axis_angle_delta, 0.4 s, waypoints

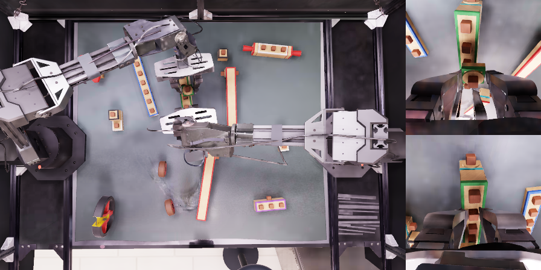R 109 39 78, 35 7 -93, -18 98 1, 13. L 163 36 109, -38 -5 -93, 17 -99 -1, 30. Camera 0 -1 846, 4 -1 -100, -1 -100 1

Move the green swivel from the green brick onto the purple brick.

right position: -0.6 -0.4 -0.3; rotation: -0.69 0.72 0.08 1.1; gripper: 0.0
left position: 0.2 0.0 0.9; rotation: -0.85 -0.46 0.27 0.9; gripper: 0.0
